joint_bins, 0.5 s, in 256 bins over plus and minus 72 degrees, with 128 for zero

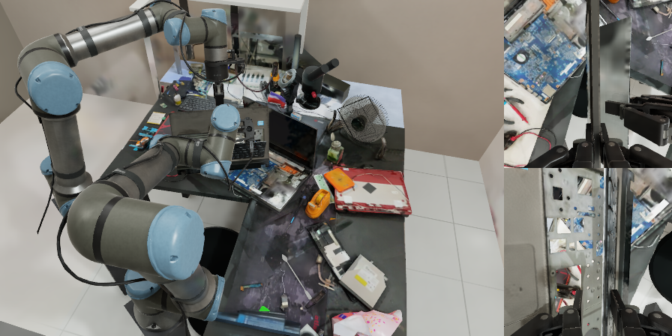R joints -55 -79 -126 -34 103 72, 451 -63 257, 30 44 -84, -48 -69 -54, 32. L joints -97 -102 -75 -104 73 30, 497 0 341, -21 -29 -93, -54 -76 36, 8. Camera -89 -786 1112, 46 50 -73, 73 -68 0

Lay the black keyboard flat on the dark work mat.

131 126 141 100 121 129 1 128 128 128 128 128 128 1
